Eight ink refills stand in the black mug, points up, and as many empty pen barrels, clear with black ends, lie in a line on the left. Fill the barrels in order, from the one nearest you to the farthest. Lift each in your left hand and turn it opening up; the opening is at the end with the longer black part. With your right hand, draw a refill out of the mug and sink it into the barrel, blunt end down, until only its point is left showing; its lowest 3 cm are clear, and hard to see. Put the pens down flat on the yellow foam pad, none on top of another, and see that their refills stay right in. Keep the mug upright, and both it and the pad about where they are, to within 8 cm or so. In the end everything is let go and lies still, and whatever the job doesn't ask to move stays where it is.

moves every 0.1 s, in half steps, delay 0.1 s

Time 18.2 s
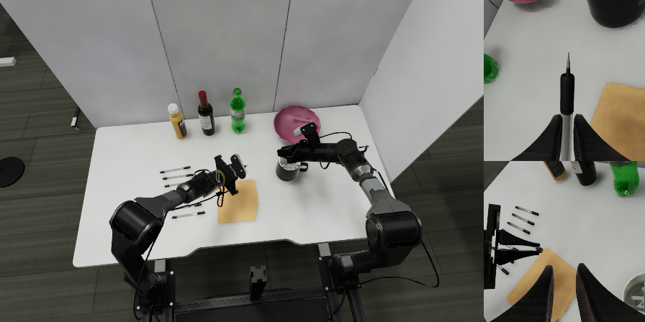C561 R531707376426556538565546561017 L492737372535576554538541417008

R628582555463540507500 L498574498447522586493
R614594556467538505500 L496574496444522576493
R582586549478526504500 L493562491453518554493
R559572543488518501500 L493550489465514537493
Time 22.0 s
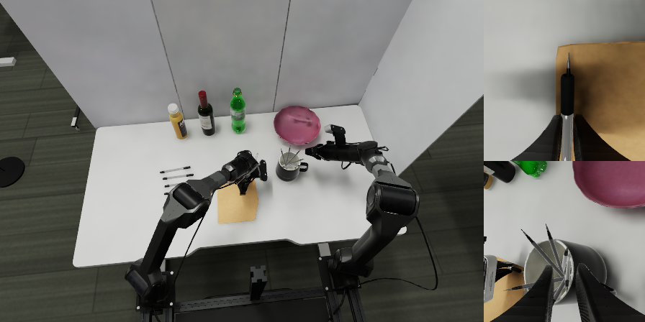C561 R556729389435563542575560527017 L494762373488598516505517402008

L500500500500500500493
hold
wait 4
L500502500500500500514
L498502498500500500506
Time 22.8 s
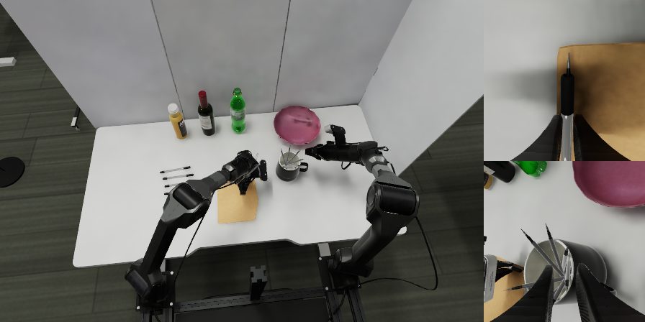C561 R556729388435563542575560527017 L494762373488598516505517402010

R496504504 L498496498
R491510507498502502500 L500490498
R483520515496504502500 L493474493
R476528520496506504500 L485458491498500500500
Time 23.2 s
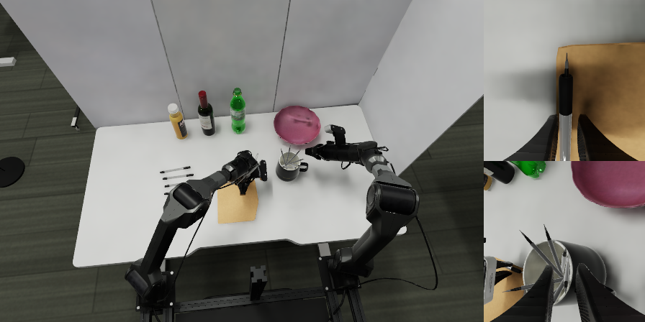C561 R556730389435563543576561525017 L494762373488598516505517402014

R476524518 L452446474496496500500
R481516512 L419444457492494499500
R487508507 L387460434486490497508
R492504503 L370478423484486495508
